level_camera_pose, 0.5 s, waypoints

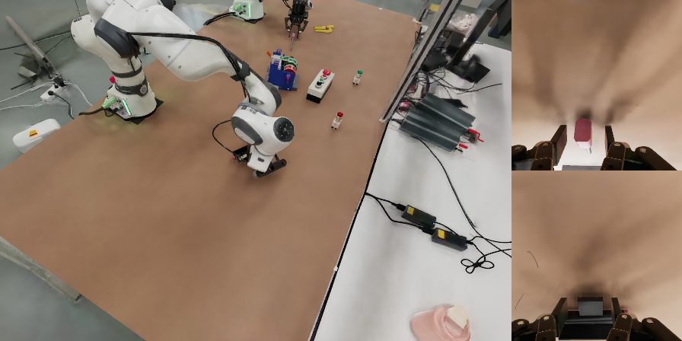R 22 847 693, -27 87 41, -84 0 -55, 52. L 282 846 1645, -12 70 -71, 99 1 -16, 45. Camera 863, 5 80 60, 100 -6 0
R506712423473587541416500445052 L570711661488570429599501484045

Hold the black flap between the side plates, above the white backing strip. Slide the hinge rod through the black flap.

R505712423473587541416500445000 L570711661488570429599501484000
